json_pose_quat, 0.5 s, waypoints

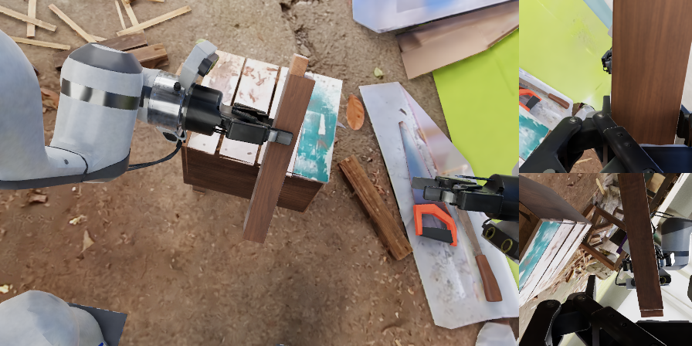R 385 -290 207, -1 95 -32, -51 27 82, 85. L 418 -44 213, -1 -100 -1, -68 0 74, 55. Camera 148 45 732, 34 -11 -93, 19 -97 18
{"right": {"position": [0.385, -0.290, 0.207], "rotation": [0.150, -0.219, 0.781, 0.565], "gripper": 0.085}, "left": {"position": [0.418, -0.044, 0.213], "rotation": [0.657, 0.661, -0.260, 0.254], "gripper": 0.055}}

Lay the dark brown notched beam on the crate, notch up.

{"right": {"position": [0.377, -0.232, 0.233], "rotation": [0.167, -0.203, 0.757, 0.598]}, "left": {"position": [0.441, -0.091, 0.256], "rotation": [0.725, 0.623, -0.196, 0.219], "gripper": 0.015}}
